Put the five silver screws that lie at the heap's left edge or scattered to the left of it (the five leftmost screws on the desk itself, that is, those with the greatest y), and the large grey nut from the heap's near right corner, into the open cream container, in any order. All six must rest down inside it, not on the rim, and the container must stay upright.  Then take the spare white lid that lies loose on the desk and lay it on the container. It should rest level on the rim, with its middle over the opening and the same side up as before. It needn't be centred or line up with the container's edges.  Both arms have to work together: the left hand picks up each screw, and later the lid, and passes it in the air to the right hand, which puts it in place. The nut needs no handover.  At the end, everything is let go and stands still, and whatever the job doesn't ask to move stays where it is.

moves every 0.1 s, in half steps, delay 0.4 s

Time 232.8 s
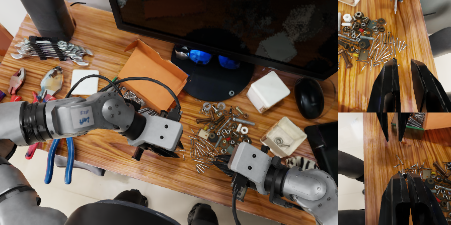C574 R523644263429562533541499591005e573599208 L505650267568568473464498407014e431610268

R607512534476506455496 L480540508507474542500
R606512532477506455496 L484536509506476540500e557518522
R604510530478508457496 L484532509508476537500
R587508523482506464496 L486518509505484524500
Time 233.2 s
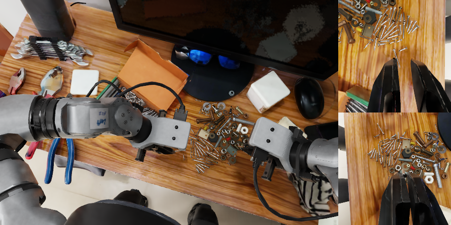C574 R538644269446581523540500592005e572598215 L503655270554583486479497402014e437609272

R571506518487506471496 L489506504502492512500
R543502510493504483496 L494500506e499480503
R523498505498502492496 L497500503e499480503
R509496503
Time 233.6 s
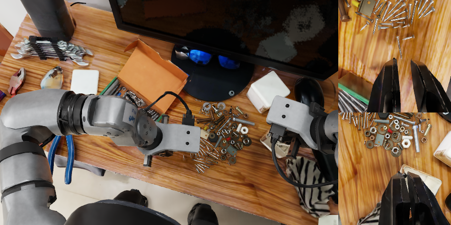C574 R554645275468594513541502591005e571599224 L502661270536593496491499400014e446611275

R504494505 L501504496
R504496505
R504496507
R504494507
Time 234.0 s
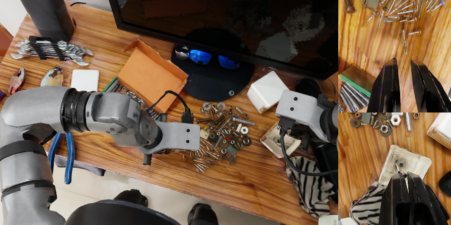C574 R560647276477597508542503591005e570599227 L500661272533594499494501400014e447610276

R502494506
R502494506
R502494506
R502494506
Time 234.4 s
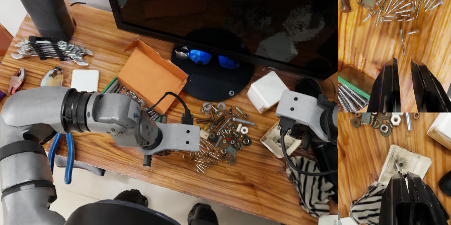C574 R560647276477597508542503591005e570599227 L500661271533594498494500400014e447610276

R502494506
R502494506
R504514505 L508512498500498500500
R505534503 L515524495500496500500
